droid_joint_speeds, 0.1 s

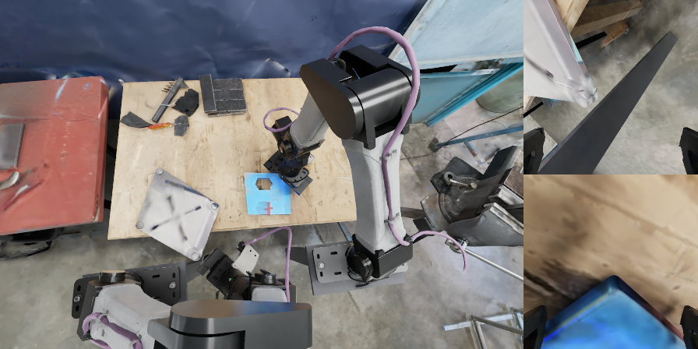R joints 18 140 51 -6 -5 67, 246 -142 18, -11 6 -99, -75 -66 5, 90. L joints -99 133 46 -31 -12 -54, 9 81 72, 28 43 -86, -67 -56 -49, 90. Camera 59 -3 750, 28 -9 -96, -12 -99 6

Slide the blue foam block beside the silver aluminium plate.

[0.29, -0.01, -0.06, 0.06, -0.01, 0.25, 0.00, -0.66, 0.44, 0.26, -0.34, -0.18, -0.41, 0.00]
